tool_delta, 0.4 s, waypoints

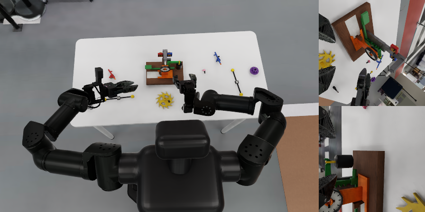R 128 1142 549, -6 61 79, -100 0 -7, 66. L -142 1101 471, 85 38 38, 53 -58 -61, 44. Camera 1250, -1 95 30, 100 1 0

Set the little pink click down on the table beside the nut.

R535344535497523497501 L500500500500500500501
